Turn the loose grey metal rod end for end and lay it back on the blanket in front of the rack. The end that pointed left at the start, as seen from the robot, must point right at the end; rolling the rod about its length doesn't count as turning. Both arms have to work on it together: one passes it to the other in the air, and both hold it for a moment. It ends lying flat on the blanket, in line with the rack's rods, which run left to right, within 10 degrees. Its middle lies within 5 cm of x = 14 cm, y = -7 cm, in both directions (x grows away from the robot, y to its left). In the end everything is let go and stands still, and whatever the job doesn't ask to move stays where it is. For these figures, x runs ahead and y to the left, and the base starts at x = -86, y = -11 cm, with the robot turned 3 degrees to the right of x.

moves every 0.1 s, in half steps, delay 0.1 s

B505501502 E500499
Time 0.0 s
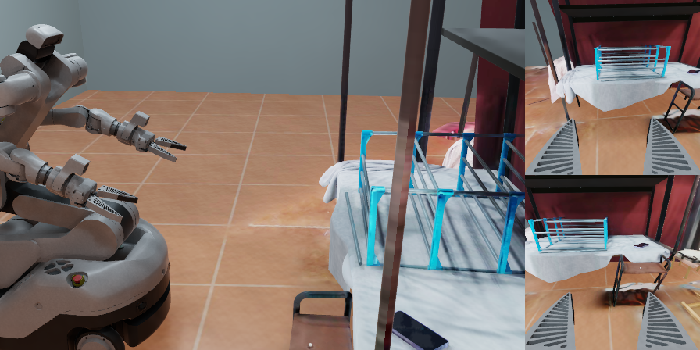C521 R401665628592538489487502401118e244614668 L421663753593534486485502401119e257616760 E500533

B509503501
B514504500
B518505500
B520506500
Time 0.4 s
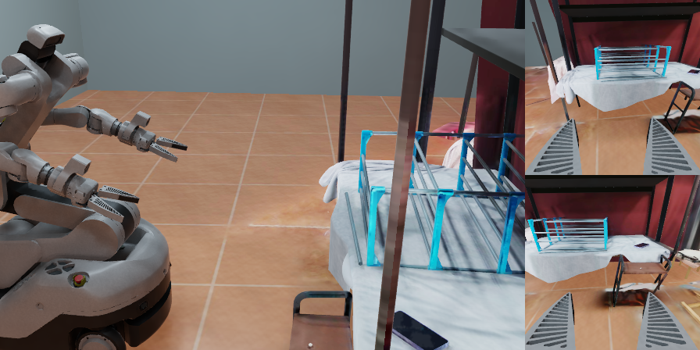C521 R403665628592538489487502401118e246614668 L423663753593534486485502401119e259616760 E500533

B521507500
B521508500
B521508500
B520508500
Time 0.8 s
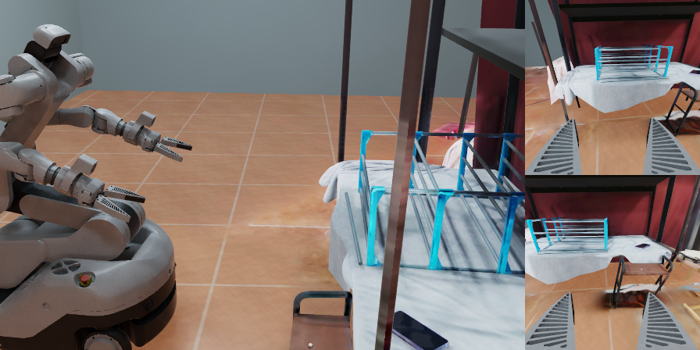C521 R407665628592538489487502401118e250614668 L427663753593534486485502401119e263616761 E500533

B520508500
B520508500
B520508500
B521508500
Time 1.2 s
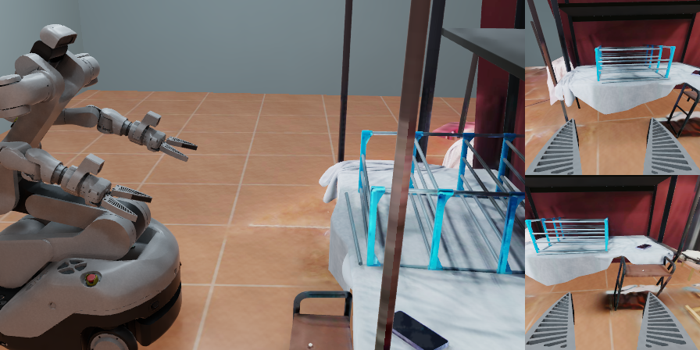C521 R412665629592538489487502401118e255614669 L432663754593534486485502401119e268616762 E500533

B521508500
B521508500
B521508500
B521507500
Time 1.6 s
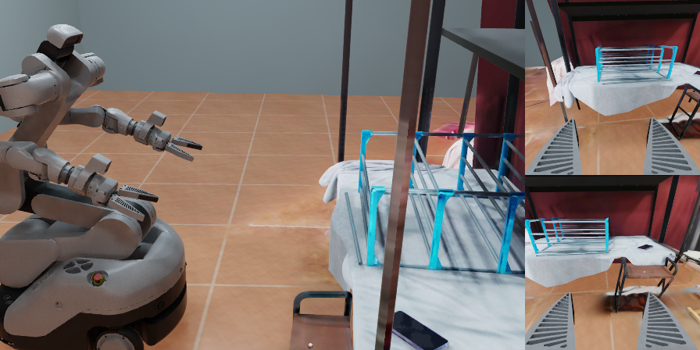C521 R418665630592538489487502401118e260614670 L438663755593534486485502401119e274616762 E500533

B521507500
B521507500
B520508500
B520508500
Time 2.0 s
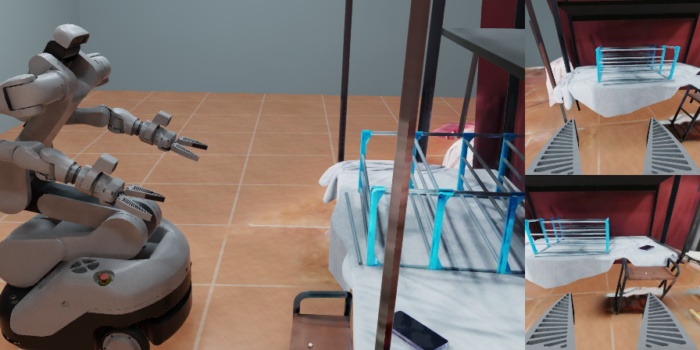C521 R423665630592538489487502401118e265614670 L443663755593534486485502401119e279616763 E500533

B520508500
B520508500
B521508500
B521508500
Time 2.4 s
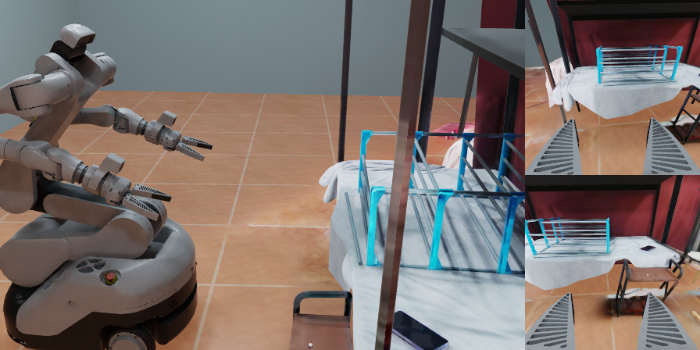C521 R427665631592538489487502401118e270614671 L447663756593534486485502401119e284616764 E500533

B521508500
B521508500
B521508500
B521507500
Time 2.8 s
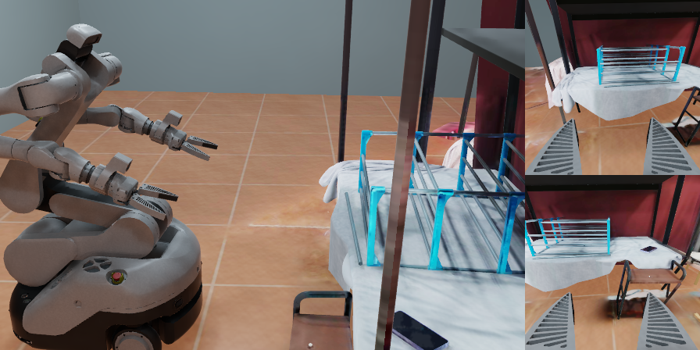C521 R432665632592538489487502401118e275614672 L452663757593534486485502401119e288616764 E500533

B520507500
B520507500
B520508500
B520508500
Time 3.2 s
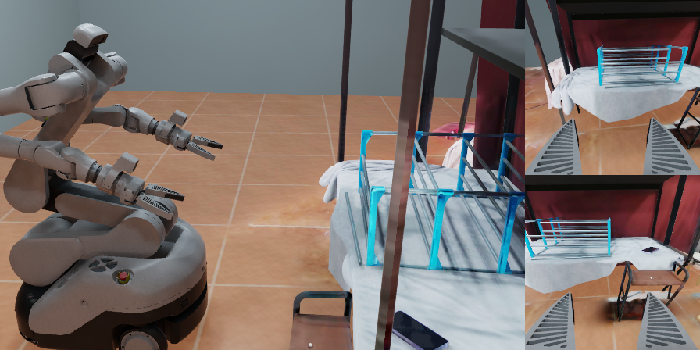C521 R437665632592538489487502401118e280614672 L457663758593534486485502401119e293616765 E500533

B521508500
B521508500
B521508500
B521508500
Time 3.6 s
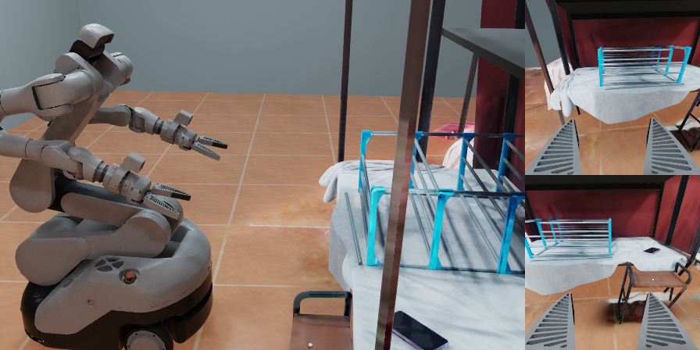C521 R441665633592538489487502401118e284614673 L461663758593534486485502401119e298616766 E500533

B521508500
B521508500
B520508500
B520508500
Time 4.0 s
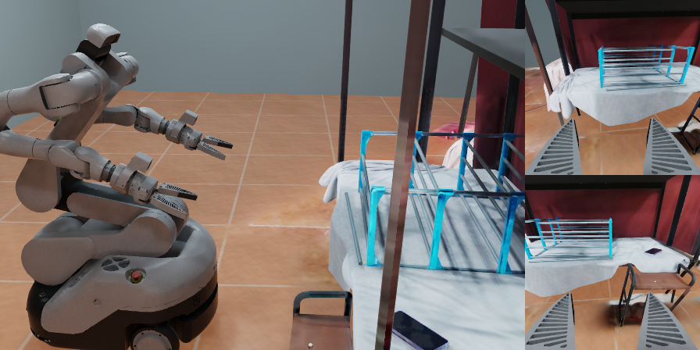C521 R446665634592538489487502401118e289614674 L466663759593534486485502401119e302616767 E500533

B520508500
B520507500
B521507500
B521507500
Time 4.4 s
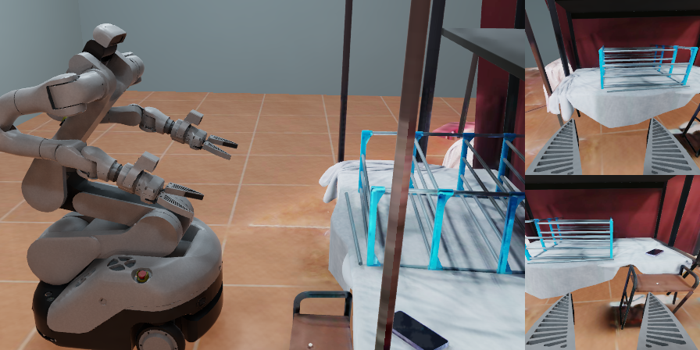C521 R452665635592538489487502401118e294614675 L472663760593534486485502401119e308616767 E500533

B521508500
B521508500
B521508500
B521508500
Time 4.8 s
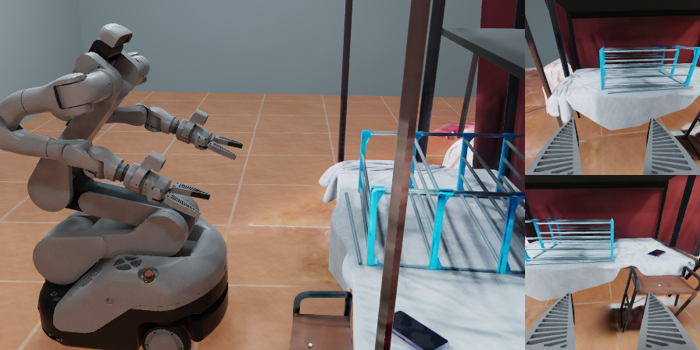C521 R456665635592538489487502401118e299614675 L476663760593535486485502401119e312616768 E500533

B521508500
B520508500
B520508500
B520508500
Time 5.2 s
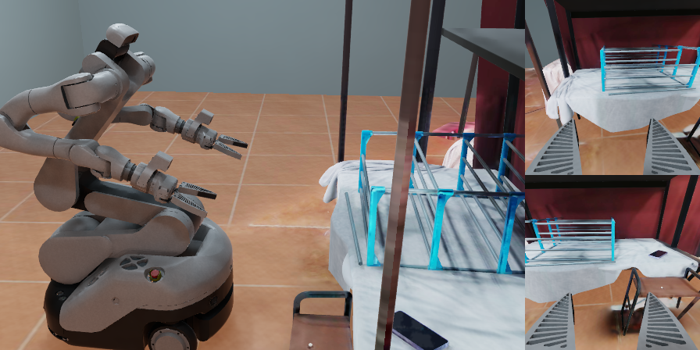C521 R462665636592538489487502401118e304614676 L482663761593535486485502401119e318616769 E500533

B520508500
B521508500
B521507500
B521507500
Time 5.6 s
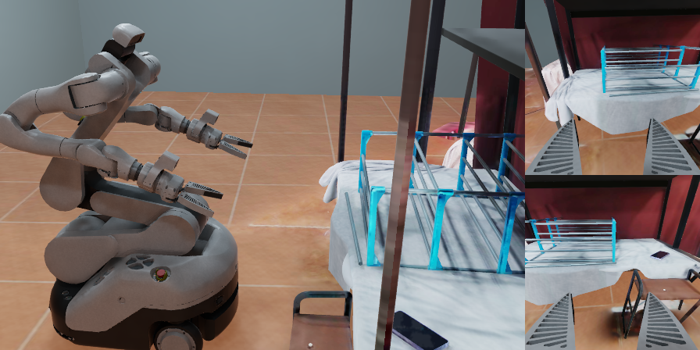C521 R466665637592538489487502401118e308614677 L486663762593535486485502401119e322616769 E500533

B521507500
B521508500
B520508500
B520508500
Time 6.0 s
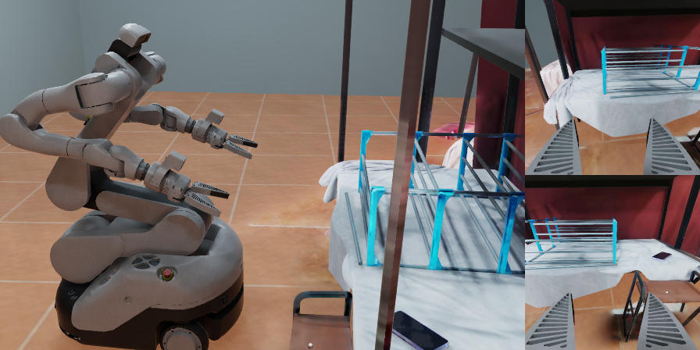C521 R471665637592538489487502401118e313614677 L491663762593535486485502401119e327616770 E500533

B520508500
B520508500
B521508500
B521508500
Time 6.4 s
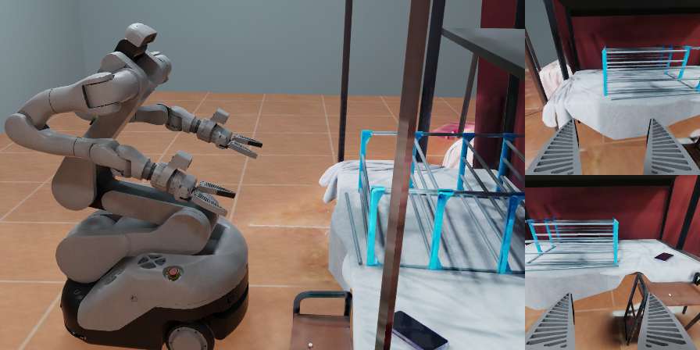C521 R476665638592538489487502401118e318614678 L495663763593535486485502401119e332616771 E500533

B521508500
B521508500
B521508500
B521508500
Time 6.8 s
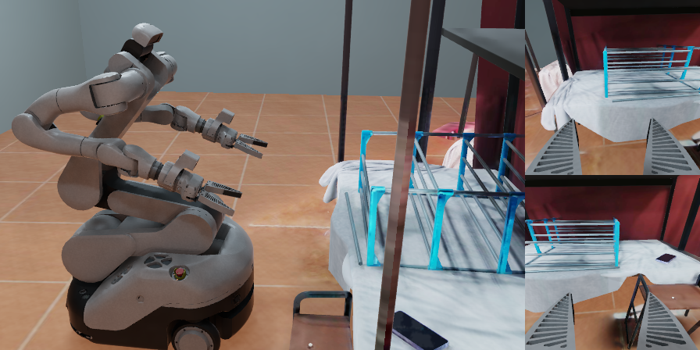C521 R480665639592538489487502401118e323614679 L500663764593535486485502401119e337616771 E500533

B521507500
B520507500
B520507500
B520508500
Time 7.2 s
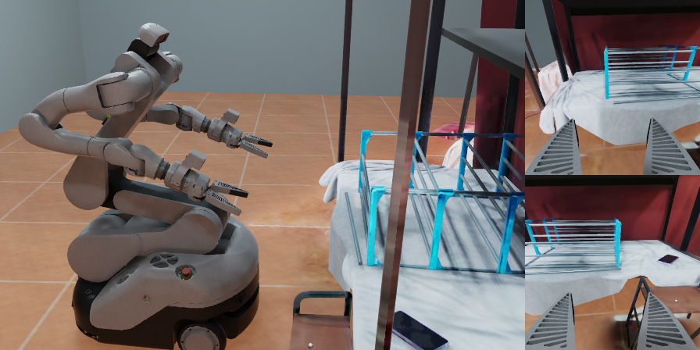C521 R486665639592538489487502401118e329614679 L506663765593535486485502401119e342616772 E500533

B520508500
B521508500
B521508500
B521508500
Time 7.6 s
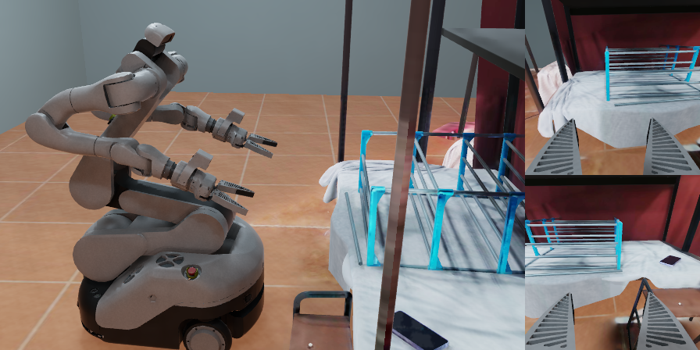C521 R490665640592538489487502401118e333614680 L510663765593535486485502401119e346616773 E500533

B521508500
B516506500
B511505500
B506504500
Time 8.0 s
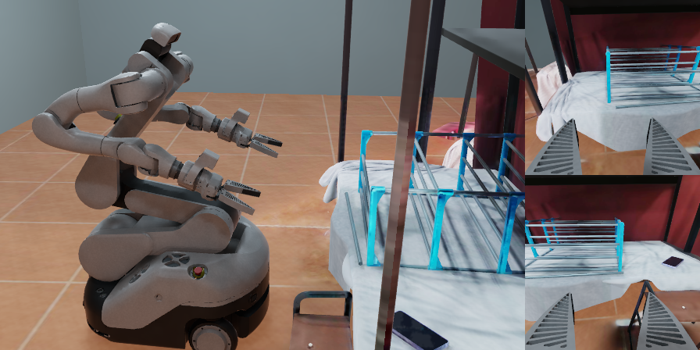C521 R495665641592538489487502401118e337614681 L515663766593535486485502401119e351616773 E500533

hold
hold
hold
hold
L519506491505510503460
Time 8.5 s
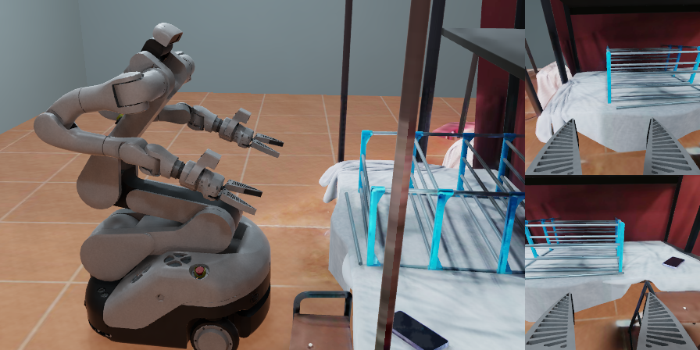C521 R496665641592538489487502401118e338614681 L516663766593535486485502401119e354619776 E500533

L538514484507518507460
L557510472511526506460e578606594
L565508462513528508460e606612608
L555502462511524505466
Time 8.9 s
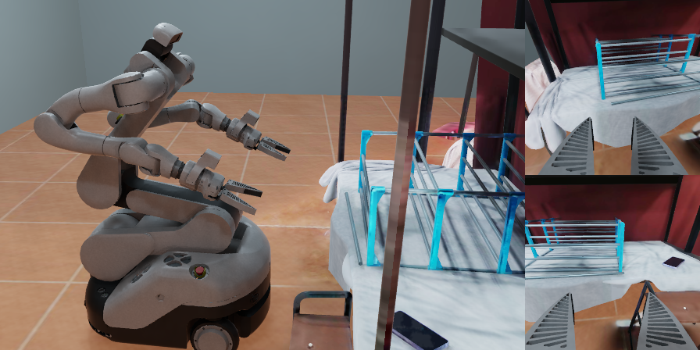C521 R496665641592538489487502401118e338614681 L522668763588542477472506404055e362630785 E500533

L555500464511522505489
L557514459513524508500
L555510464513522506500
L555510460515522504500
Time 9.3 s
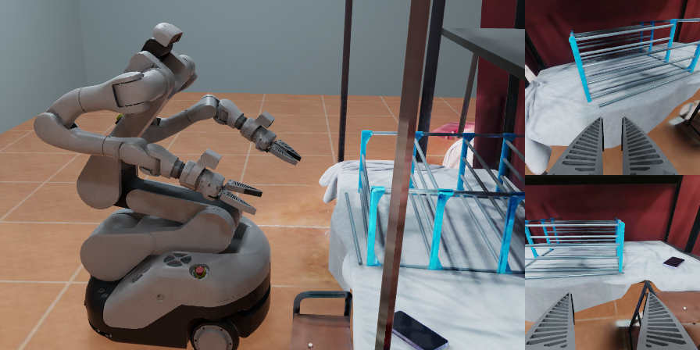C521 R496665641592538489487502401118e338614681 L532671756581549467457511410031e385645800 E500533

L554516454515524506500
L555514458515522506500
L555512458517520506500
L554514454517520506500
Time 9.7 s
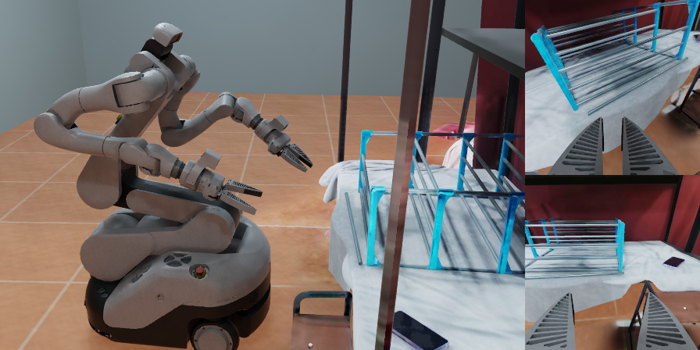C521 R496665641592538489487502401118e338614681 L542675746572557460443516420031e411650811 E500533

L555512458517520506500
L552512456517520506500
L552512452519520505500
L552510456519518505500
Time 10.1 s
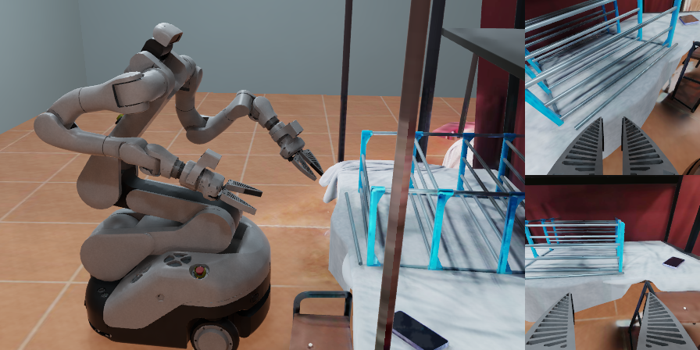C521 R496665641592538489487502401118e338614681 L551681734561567457429521433031e440646816 E500533

L555506458519518505500
L554508454519520505500
L551504458517516506500
L551502458519516505500
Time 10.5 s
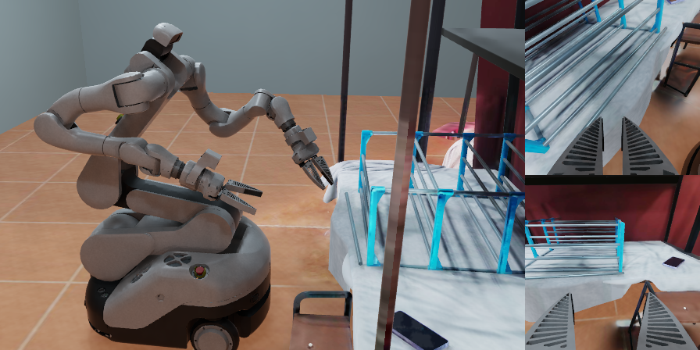C521 R496665641592538489487502401118e338614681 L558685725552574458420524445031e461639814 E500533

L549506450523518507500
L547498459519514503500e588470437
L546494453519514503500e587458433
L535510434522520509500
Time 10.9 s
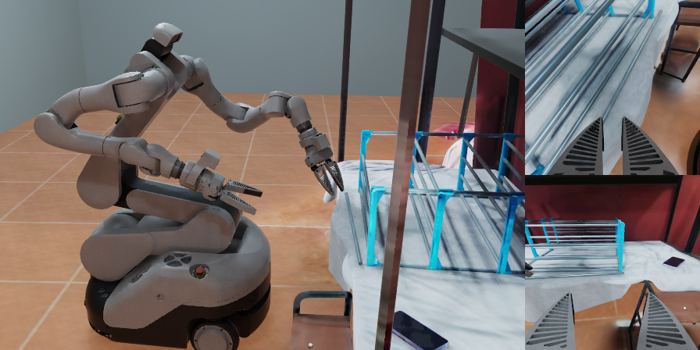C521 R496665641592538489487502401118e338614681 L565690715541584464412526461031e482629804 E500533

L538494456517514504500
L540488458519514503500
L529506447523520509500
L531490459515514506500
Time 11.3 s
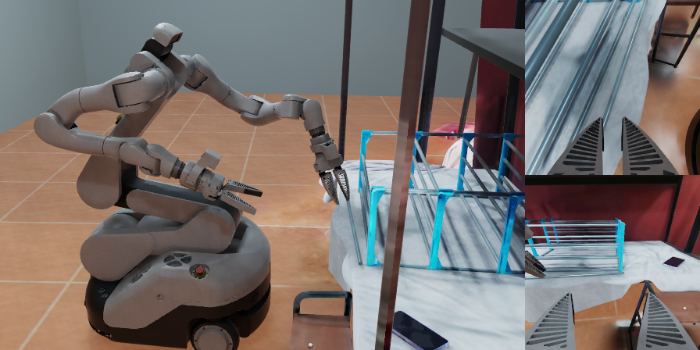C521 R496665641592538489487502401118e338614681 L570694706531591474406525477031e496617791 E500533

L525488462515512504500e544426439
L513502464519514507500e542420427
L525488466519514503500
L518488467517514506500
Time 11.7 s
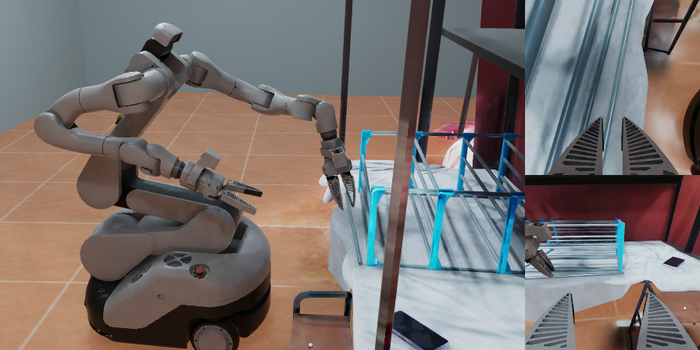C521 R496665641592538489487502401118e338614681 L572695701525595482404523487031e504606778 E500533

L506496469515512508500
L506496473513510504500
L503498477509510505500e504450445
L499500482509508505500e501450451
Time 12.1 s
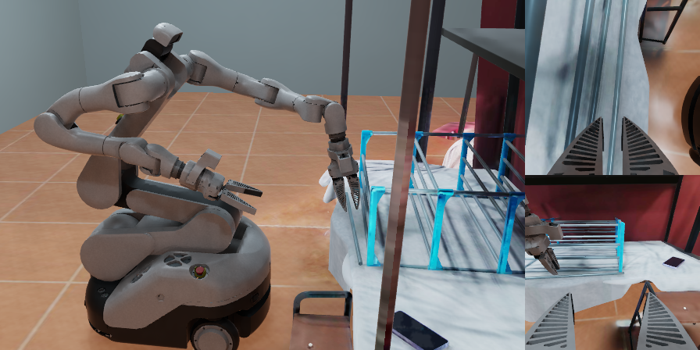C521 R496665641592538489487502401118e338614681 L573696697519598491402519496031e506596764 E500533

L512488486508506501500
L503492481508508503500
L497500482511508505500
L498500484509508505500e484466434
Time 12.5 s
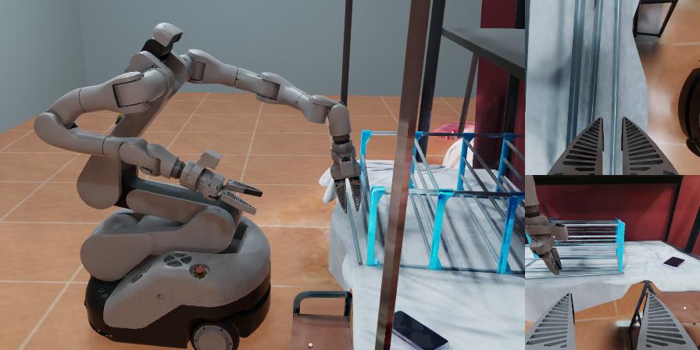C521 R496665641592538489487502401118e338614681 L574696695516599498401516503031e506589754 E500533

L498498488504506501500e490474461
L509486491
L501496496
L497500496
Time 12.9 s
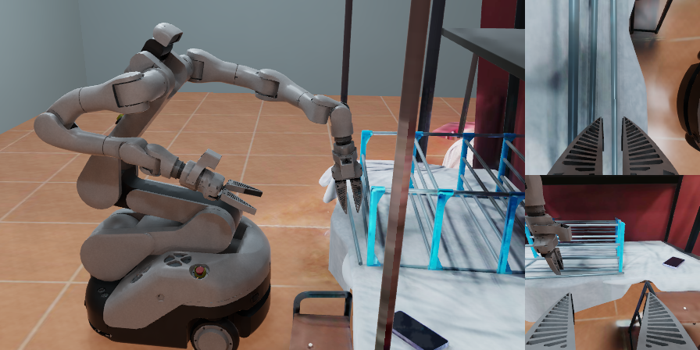C521 R496665641592538489487502401118e338614681 L574695693516599499401516505031e504586748 E500533

L495500497
L498500498
hold
hold
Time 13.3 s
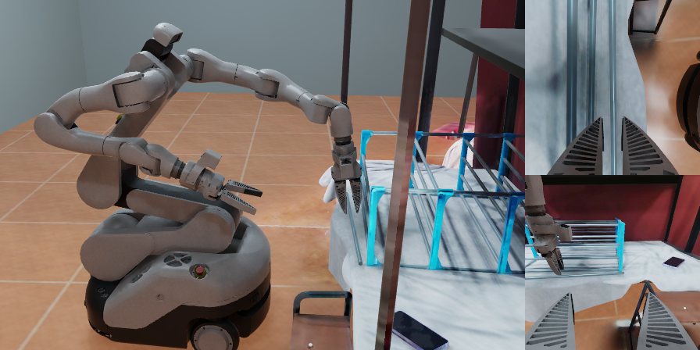C521 R496665641592538489487502401118e338614681 L573695693515599499401516506031e504586747 E500533

hold
L500514500500498502495
L500524500500498502495
L497528496500500502492
L495524495
L497518496
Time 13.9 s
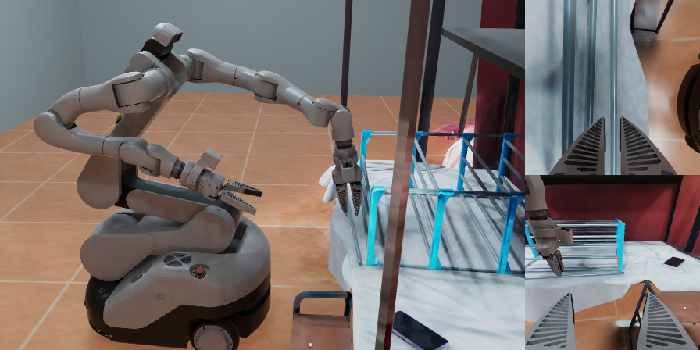C521 R496665641592538489487502401118e338614681 L574699693515599500401515504023e503587745 E500533

L498516498
L500514498e496494488
L497510496e496490488
L505496495500502498495
